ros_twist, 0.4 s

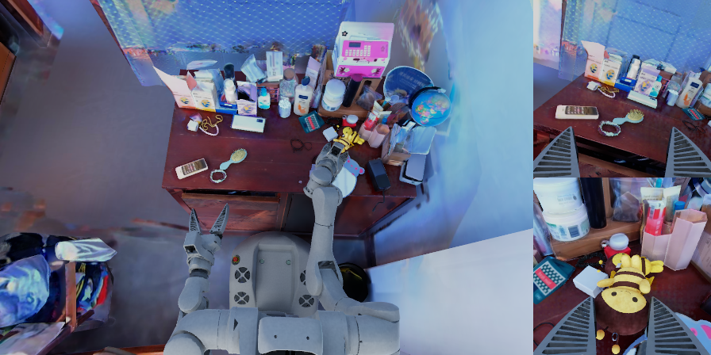R 667 -225 67, 68 -35 -64, -47 -89 -1, 71. L 361 264 179, 94 0 -35, 11 -96 27, 119. Camera 77 51 1323, 34 1 -94, 4 -100 0

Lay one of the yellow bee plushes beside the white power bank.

right_twist: {linear: {x: -0.012, y: 0.007, z: 0.036}, angular: {x: 0.00, y: 0.00, z: 0.00}}
right_gripper: {position: 0.066}
left_twist: {linear: {x: 0.000, y: 0.000, z: 0.000}, angular: {x: 0.00, y: 0.00, z: 0.00}}
left_gripper: {position: 0.119}
